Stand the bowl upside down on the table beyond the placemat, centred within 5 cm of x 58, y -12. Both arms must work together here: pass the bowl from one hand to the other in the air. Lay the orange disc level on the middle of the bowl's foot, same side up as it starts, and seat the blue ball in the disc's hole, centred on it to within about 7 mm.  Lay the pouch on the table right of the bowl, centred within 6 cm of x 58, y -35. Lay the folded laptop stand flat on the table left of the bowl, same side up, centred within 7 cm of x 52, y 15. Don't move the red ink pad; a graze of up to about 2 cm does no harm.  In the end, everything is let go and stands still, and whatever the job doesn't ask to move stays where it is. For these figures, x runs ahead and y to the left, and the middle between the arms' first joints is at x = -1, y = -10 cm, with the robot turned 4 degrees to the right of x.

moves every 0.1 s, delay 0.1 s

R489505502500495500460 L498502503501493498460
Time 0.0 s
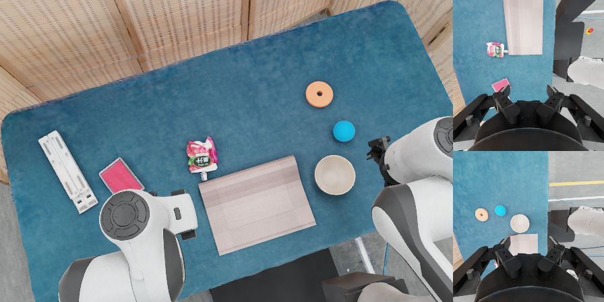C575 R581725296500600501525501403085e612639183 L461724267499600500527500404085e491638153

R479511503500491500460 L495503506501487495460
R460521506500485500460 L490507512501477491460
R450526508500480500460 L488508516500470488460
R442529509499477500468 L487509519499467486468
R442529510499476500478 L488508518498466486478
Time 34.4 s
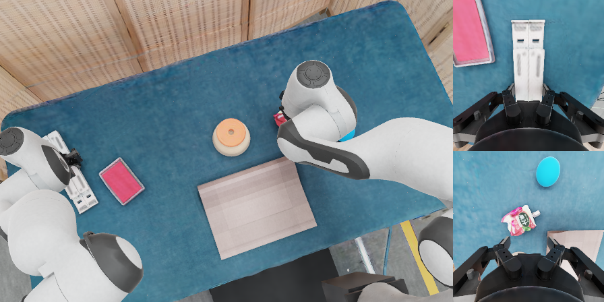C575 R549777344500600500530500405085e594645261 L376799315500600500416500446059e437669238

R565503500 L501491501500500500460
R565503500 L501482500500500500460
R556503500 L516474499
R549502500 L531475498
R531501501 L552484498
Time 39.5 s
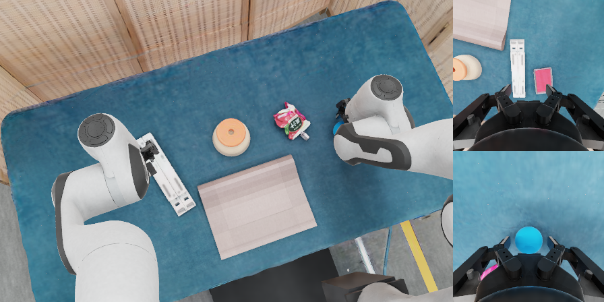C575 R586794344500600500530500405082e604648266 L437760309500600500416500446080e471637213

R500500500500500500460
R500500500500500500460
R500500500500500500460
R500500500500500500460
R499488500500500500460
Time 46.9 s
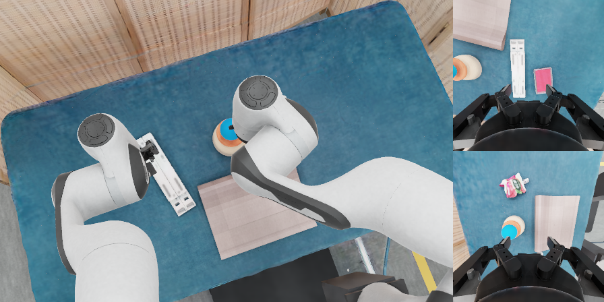C575 R510749324500600501530500405084e585638243 L437760309500600500416500446080e471637213

done
